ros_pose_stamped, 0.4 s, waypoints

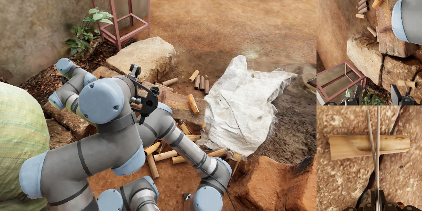R 643 407 190, 27 -11 -96, 95 -15 29, 9. L 316 91 628, 73 -10 -68, -59 40 -70, 46. Camera -103 31 1100, 57 -4 -82, -3 -100 3
right_pose: {position: {x: 0.6430, y: 0.4069, z: 0.1897}, orientation: {x: 0.756, y: 0.637, z: 0.069, w: 0.130}}
right_gripper: {position: 0.0094}
left_pose: {position: {x: 0.3156, y: 0.0910, z: 0.6277}, orientation: {x: -0.483, y: 0.778, z: -0.255, w: 0.312}}
left_gripper: {position: 0.0464}

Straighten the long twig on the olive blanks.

right_pose: {position: {x: 0.6430, y: 0.4069, z: 0.2137}, orientation: {x: 0.754, y: 0.640, z: 0.070, w: 0.130}}
right_gripper: {position: 0.0163}
left_pose: {position: {x: 0.3162, y: 0.0913, z: 0.6277}, orientation: {x: -0.482, y: 0.779, z: -0.253, w: 0.313}}
left_gripper: {position: 0.0468}
